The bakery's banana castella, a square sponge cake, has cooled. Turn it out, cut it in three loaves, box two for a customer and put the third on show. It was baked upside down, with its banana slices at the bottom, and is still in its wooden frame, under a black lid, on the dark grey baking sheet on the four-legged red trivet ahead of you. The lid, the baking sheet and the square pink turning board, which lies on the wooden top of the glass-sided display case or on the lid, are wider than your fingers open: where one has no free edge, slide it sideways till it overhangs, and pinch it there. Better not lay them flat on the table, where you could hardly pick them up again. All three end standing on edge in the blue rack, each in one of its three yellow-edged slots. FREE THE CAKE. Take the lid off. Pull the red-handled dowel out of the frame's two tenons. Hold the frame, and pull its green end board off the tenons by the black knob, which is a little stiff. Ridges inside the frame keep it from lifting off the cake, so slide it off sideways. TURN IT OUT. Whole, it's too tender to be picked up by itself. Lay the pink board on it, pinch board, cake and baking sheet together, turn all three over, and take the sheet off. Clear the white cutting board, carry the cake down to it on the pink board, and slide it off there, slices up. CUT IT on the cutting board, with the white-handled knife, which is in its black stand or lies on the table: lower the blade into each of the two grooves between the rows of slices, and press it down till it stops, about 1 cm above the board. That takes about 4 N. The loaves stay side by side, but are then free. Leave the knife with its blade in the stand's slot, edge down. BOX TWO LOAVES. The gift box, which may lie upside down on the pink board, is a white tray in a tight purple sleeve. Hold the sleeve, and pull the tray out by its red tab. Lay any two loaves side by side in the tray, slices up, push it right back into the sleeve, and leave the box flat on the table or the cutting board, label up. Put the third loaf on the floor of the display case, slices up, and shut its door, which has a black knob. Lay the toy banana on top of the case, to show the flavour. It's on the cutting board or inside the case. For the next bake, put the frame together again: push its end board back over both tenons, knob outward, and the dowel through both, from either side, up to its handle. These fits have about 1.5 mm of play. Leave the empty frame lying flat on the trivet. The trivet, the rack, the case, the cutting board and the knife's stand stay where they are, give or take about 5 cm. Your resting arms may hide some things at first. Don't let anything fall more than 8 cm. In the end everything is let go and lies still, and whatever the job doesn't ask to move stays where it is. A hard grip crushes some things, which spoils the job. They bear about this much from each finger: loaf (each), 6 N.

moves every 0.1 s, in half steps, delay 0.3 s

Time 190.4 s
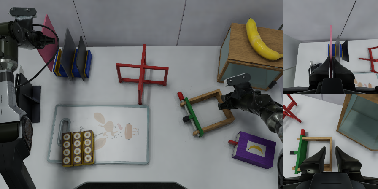C565 R576732355480581555594501533027 L415691387501585553600502494005

R509542495 L492554525
R508536497 L494546519
R507534494 L497536512
R505532493 L499532508
R505524493 L499530506
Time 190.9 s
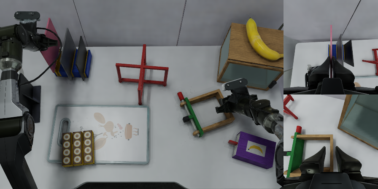C565 R576740355479580556594502533027 L413701391502586552600502494005

R505516493 L499530506
R506510492 L500534504
R504508491 L500540504
R504508491497502497472 L500548504
R504508491497502497472 L499552506
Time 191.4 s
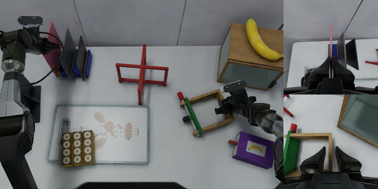C565 R576743356480580557595501532027 L413707392502585552600502494005

R501506492496502498487 L500536504
R501504494498500499491 L501520503
R498486495498500499491 L501506503
R495466496498500499491
R485446500499496506491
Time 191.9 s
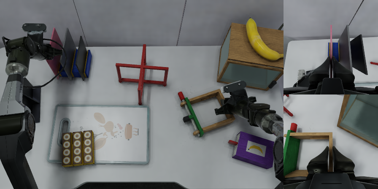C565 R577744355480580556595501532010 L413715392502586552600502494005

R471428507502492512491
R453412519502490516491
R446406525501490518491
R446412525500490515491
R444414524498490514491
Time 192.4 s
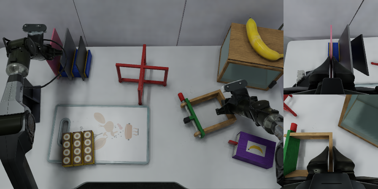C565 R575739354478582553594503533010 L413716392502585552600502494005

R444412529497492512491
R444410529498492510491
R445410533498496506491
R445412537
R446416540498502504491
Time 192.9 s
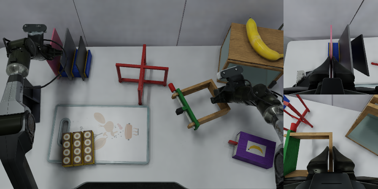C565 R565725358468581549591513539010 L413716393502585553600502494005

R444426544498504504491
R442432545497506501491
R442436545498506499491
R439442546501510498491
R434446548502512496491
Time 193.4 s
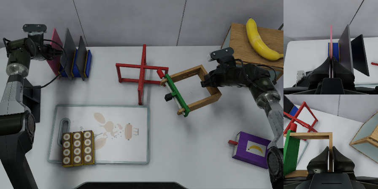C565 R555713365466582546590515540010 L413716393502585553600502494005

R436450544503512497491
R432456543504514495491
R428460541507516494491
R426462540507516494491
R425464533509516493491
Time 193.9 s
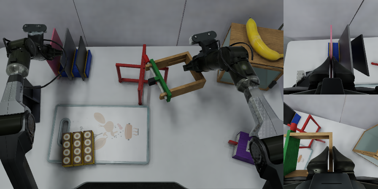C565 R541706375472584546593513534010 L413716393502585553600502494005

R432466528511518494491
R440466523512516497491
R452466521512514498491
R470466515511510500491
R476468511511510500491
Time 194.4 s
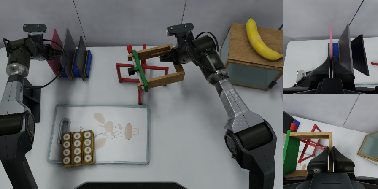C565 R526705381482585549597506525010 L413716393502585553600502494005

R478466510511508500491
R476466510513508501491
R477466508513506501491
R477466508513506501491
R479464508512506503491
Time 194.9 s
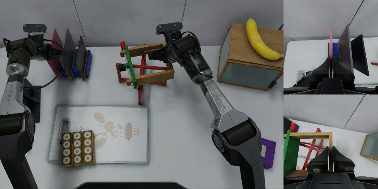C565 R520705383488585552598502519010 L413716393502585553600502494005

R479464508510506502491
R483464508510506502491
R489464506510504502491
R494466504509504504491
R498464506509502504491
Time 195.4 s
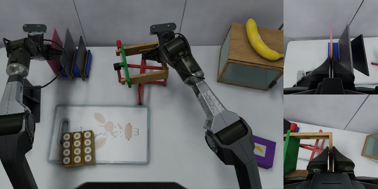C565 R516705384491584554599500517010 L413716393502585553600502494005

R498464506509502504491
R498464506509502504491
R498468506507502503491
R497474503506500502491
R497482501
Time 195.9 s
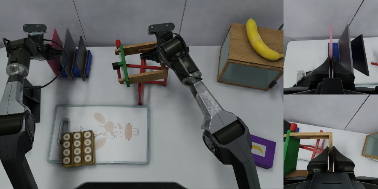C565 R516705384492583555599499515010 L413716393502585553600502494005

R501494498
hold
hold
hold
R500506500
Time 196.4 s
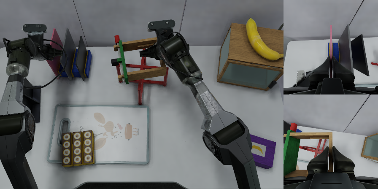C565 R515701385491581558599500515010 L413716393502585553600502494005

R500506500
R500504500
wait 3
R497520501 L500500500502500501519
R496538500 L500500500502500501519
R496544500 L500500500500500500513
R494534504 L499508497
R493518506507500505491 L499486482
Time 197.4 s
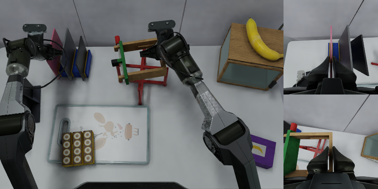C565 R515701384491582557599500515010 L413716393501585553600502494010

R494514504505500504491 L498460469
R497512503 L498444454
R497510501 L497438445496502500500
R498510499499502502519 L497460429490508502500
R498510499499502502519 L501478416488512503500
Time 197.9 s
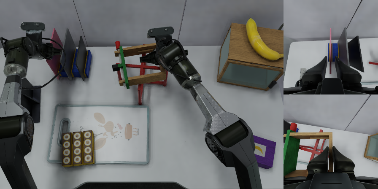C565 R515709384491581558599500516010 L413710391501584554600502494023

R499510497499502502513 L501496437488510502500
R501508498 L508510436488510502512
R501504498 L513518427487512501512
L516522422487514501507
R502490494 L518524423488514502508
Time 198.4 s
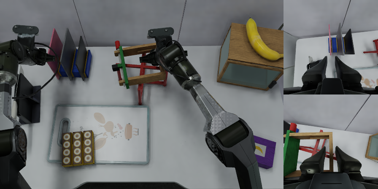C565 R515710384491581558599501515027 L413702378502586551599505488025

R502478490 L518526421488514502507
R502470486 L521530420490514502500
R504476486 L516522442493510501500
R504476484 L517524444493510501508
R504474484 L520528439493512501507
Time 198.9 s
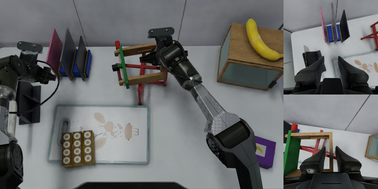C565 R515708384490581558599501515027 L416706362504590543597506478041

R505472483 L522534427490514502500
R504478486 L520528443493512501500
R503484493 L521528441493512501513
R502490496 L521530435493514501513
R502494496 L525536426491516501507
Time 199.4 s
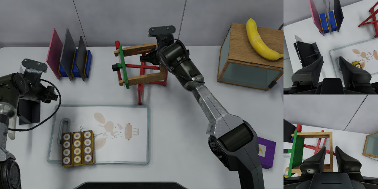C565 R515703382490581558599501515027 L418710349505593537595507471047

R502494496 L521530441491512501500
R502496496 L521530441492512499500
R501496498 L521530435494514499500
L523536425491516501500
L521530441494514499500
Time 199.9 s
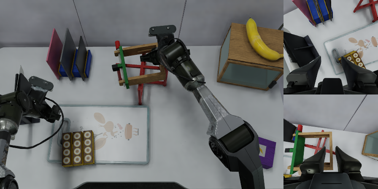C565 R516702381491581558599501514027 L422716334507595531592506461060

L521530441494514499500
L521532435494514499500
L524536423491516501500
L520530439492512499500
L518530438492512499500
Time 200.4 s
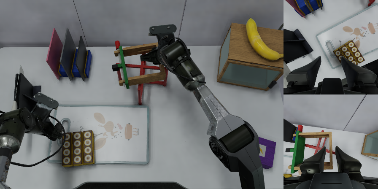C565 R516701381491581558599501514027 L424721322508596527588506453060

L518530438494512499500
L518532436492512499500
L517528444494512499500
L513518464496508498500
L513516471496506498500
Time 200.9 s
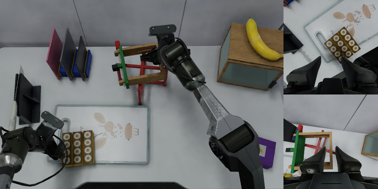C565 R516701381491581558599501514027 L428727307510597521582504444060

L512514472496506498500
L512516472494504498500
L511514474494504498500
L509512478
L509512478497504497500
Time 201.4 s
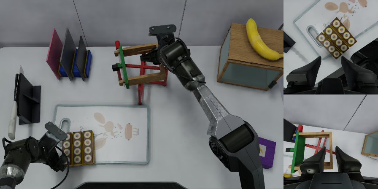C565 R516701381491581558599501514027 L429730300510598519579503439060

L509512478
L509512480496504498500
L507510483
L505508489
L504506491
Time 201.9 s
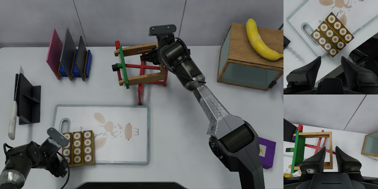C565 R516701381491581558599501514027 L430732296511598517577503437060

L505506493
L505504493
L505504493
L503504493
L502504494
L502504496
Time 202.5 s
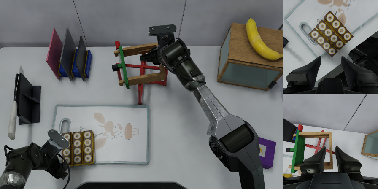C565 R516701381491581558599501514027 L431732296511598517577502436060

L502502496
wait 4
L504526502499500497506
L504550506499500497506
L502560510
L499558513
L502542516
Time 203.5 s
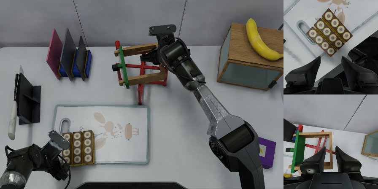C565 R516701381491581558599501514027 L431735294512598515577500436064

L505530519
L513516525
L520506530
L529500539
L534496547
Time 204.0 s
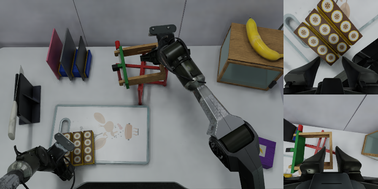C565 R516701381491581558599501514027 L432745296513598515577499436065

L535494550506498502500
L537494551506498502500
L537494551
L539494551
L525496539
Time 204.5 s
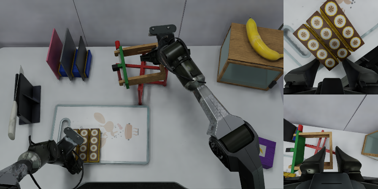C565 R516701381491581558599501514027 L439746301513598514577499436065

L523496534
L523496532
L525494534
L517494527
L514494523
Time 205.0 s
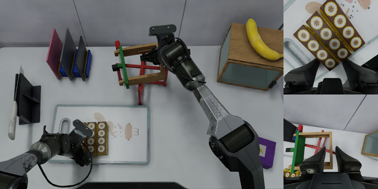C565 R516701381491581558599501514027 L445746307512598514577500436065

L513496521503502499500
L513496521
L513496521
L515496521
L516494520
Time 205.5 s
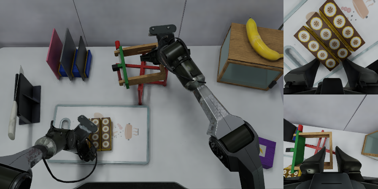C565 R516701381491581558599501514027 L449746311512598515577501436065

L511494515
L506496511
L502496510
L502496510
L502496510
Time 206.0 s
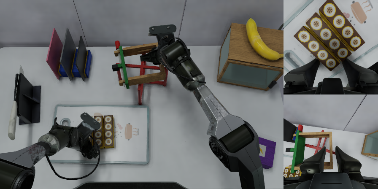C565 R516701381491581558599501514027 L451746313512598515577500436065

L502496510
L501496509
L499496506
L501498503
hold
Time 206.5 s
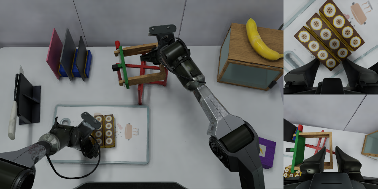C565 R516701381491581558599501514027 L451746314512598516577501436065

hold
hold
L492484492
L487466484
L485448485
